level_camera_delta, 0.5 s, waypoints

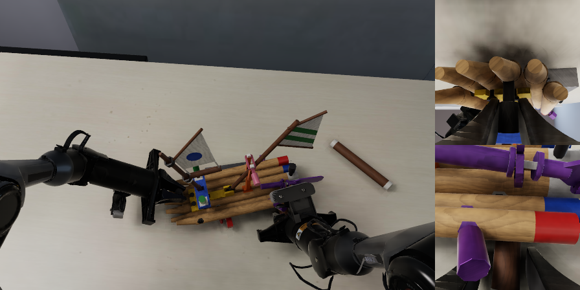R 151 716 285, -14 77 63, 97 0 23, 36. L -86 677 320, 80 60 2, -2 0 100, 16. Camera 734, 0 83 55, 100 0 0

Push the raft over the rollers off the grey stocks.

R522468451494512508501 L499500500500500500484
